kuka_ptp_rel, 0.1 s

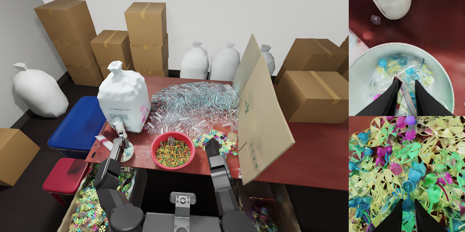R joints -56 3 19 -22 -50 -45 26, 672 -273 42, 48 -26 -83, -72 -66 -21, 16. L joints 50 -36 -40 41 53 8 -58, 598 462 74, 36 9 -93, 23 -97 0, 23. Camera -87 17 1206, 67 4 -74, 6 -100 0

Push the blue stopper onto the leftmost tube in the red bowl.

R: PTP_REL {A1 0.60, A2 0.17, A3 0.31, A4 -1.54, A5 0.31, A6 -0.83, A7 0.75}
R: GRIP(1.2)
L: PTP_REL {A1 -0.25, A2 -0.64, A3 0.19, A4 1.81, A5 0.07, A6 1.08, A7 -1.13}
L: GRIP(23.5)
